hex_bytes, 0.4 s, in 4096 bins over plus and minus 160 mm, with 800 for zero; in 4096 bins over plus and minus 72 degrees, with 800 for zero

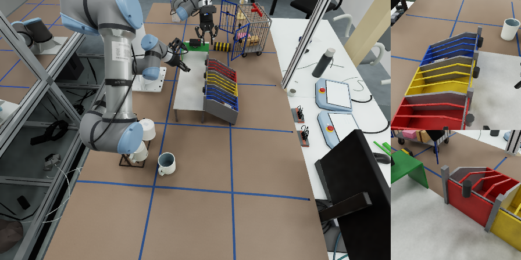R -52 756 964, 53 76 37, 57 0 -82, 26. L 71 674 1088, 8 77 -63, -99 0 -13, 45. Camera 1007, 0 82 57, 100 0 0

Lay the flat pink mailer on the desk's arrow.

9596EB9A7A667EC52B13D34C59F40592980E6AA799
